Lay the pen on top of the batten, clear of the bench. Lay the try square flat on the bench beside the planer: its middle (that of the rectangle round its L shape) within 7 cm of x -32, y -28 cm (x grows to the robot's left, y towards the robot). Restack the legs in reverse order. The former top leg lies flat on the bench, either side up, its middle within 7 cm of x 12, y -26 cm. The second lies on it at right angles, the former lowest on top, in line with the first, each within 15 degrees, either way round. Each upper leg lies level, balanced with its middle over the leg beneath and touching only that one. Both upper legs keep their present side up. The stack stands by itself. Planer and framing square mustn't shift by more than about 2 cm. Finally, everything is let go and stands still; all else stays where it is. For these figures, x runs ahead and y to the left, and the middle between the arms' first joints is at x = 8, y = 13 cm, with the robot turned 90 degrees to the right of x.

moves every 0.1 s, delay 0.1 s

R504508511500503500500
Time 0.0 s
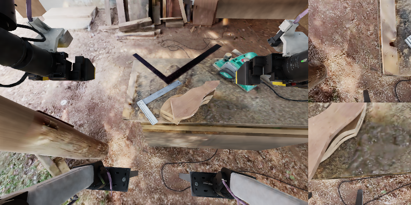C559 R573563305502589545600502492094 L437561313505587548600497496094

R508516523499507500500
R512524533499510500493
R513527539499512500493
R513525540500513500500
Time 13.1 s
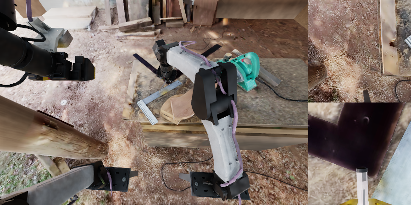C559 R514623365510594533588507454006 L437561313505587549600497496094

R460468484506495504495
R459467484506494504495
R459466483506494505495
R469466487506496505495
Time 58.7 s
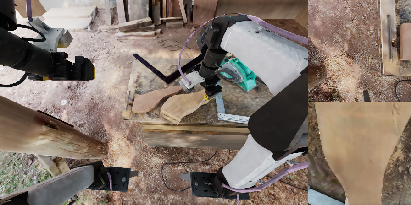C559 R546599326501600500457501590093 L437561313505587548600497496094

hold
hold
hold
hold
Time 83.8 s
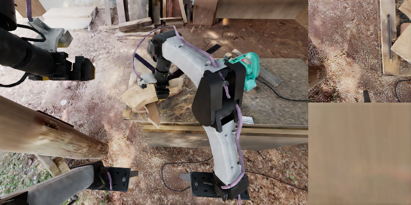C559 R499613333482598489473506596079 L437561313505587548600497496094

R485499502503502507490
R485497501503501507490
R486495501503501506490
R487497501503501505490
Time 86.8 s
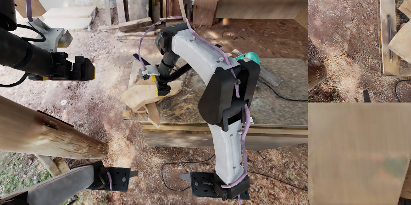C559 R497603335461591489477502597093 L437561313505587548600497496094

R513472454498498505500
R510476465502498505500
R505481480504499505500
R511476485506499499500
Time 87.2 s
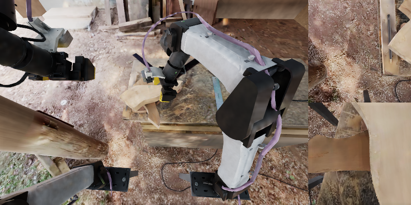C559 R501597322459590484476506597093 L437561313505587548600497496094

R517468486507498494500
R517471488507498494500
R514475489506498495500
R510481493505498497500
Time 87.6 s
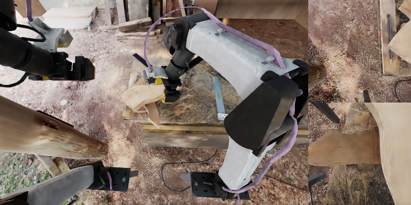C559 R503593319460591486476505597093 L437561313505587548600497496094

R507486495504498497500
R506487496504498498500
R506487497504498498500
R504487497504499499500
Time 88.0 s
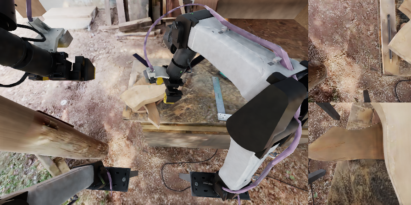C559 R505592318462592486476505597093 L437561313505587548600497496094

R503489498504499499500
R501494499
hold
R500502501
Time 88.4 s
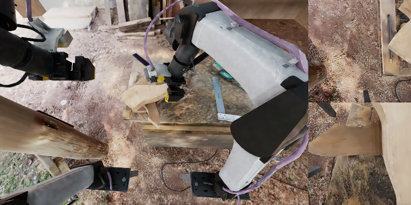C559 R506588317463592490475501597093 L437561313505587548600497496094

R500503501
R499503501
R499503501
R499503501
R499503501
R499503501
R499503501
R499502501
R499502501
R500502501
R500502501
R499502501
R499502501
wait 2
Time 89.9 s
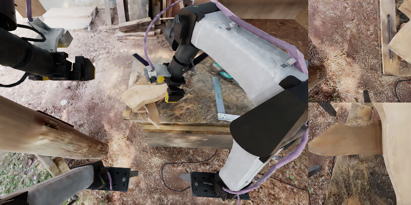C559 R506588317464593489475501597093 L437561313505587548600497496094

hold
hold
hold
hold
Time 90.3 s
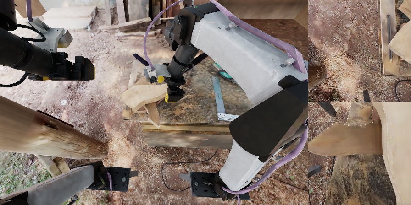C559 R505589317464593489475501597093 L437561313505587548600497496094

hold
hold
hold
hold
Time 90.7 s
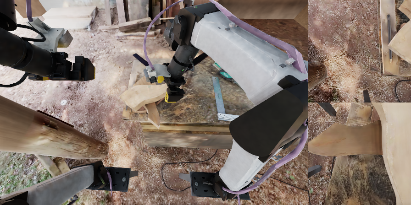C559 R505589317464593490475501597093 L437561313505587548600497496094

hold
hold
hold
hold
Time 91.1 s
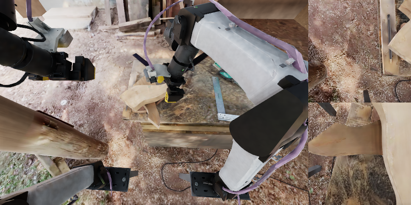C559 R505589317464593490475501597093 L437561313505587548600497496094

done
